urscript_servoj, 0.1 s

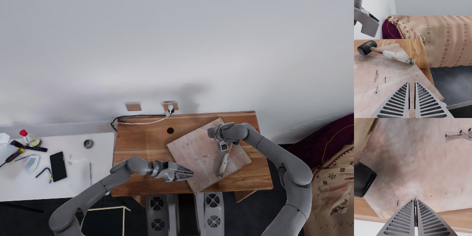R joints -8 -48 -88 -89 -60 45 44, 641 -178 42, 43 9 -90, -20 98 0, 3. L joints 37 69 72 -118 -44 12 -43, 383 -32 91, -4 -84 -54, -100 5 0, 10. Camera 80 50 1302, 47 -2 -88, -6 -100 -1
servoj([-0.1327, -0.8434, -1.5434, -1.5620, -1.0489, 0.7843, 0.7643]) # right
rq_move(249) # right
servoj([0.6528, 1.1980, 1.2571, -2.0542, -0.7670, 0.2054, -0.7432]) # left
rq_move(233) # left

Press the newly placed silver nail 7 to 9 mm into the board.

servoj([-0.1443, -0.8455, -1.5462, -1.5665, -1.0566, 0.7738, 0.7609]) # right
rq_move(255) # right
rq_move(230) # left
